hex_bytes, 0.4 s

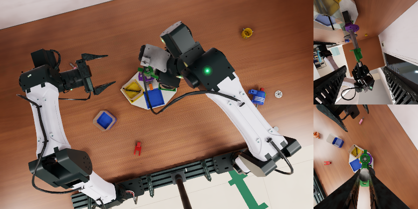R 4 644 136, -49 86 11, 26 2 97, 18. L -156 682 143, 90 28 32, -24 -28 93, 84. Camera 888, 0 100 4, 100 0 0

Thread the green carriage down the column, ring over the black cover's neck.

7D980380587980C735D628008008008008008001B2
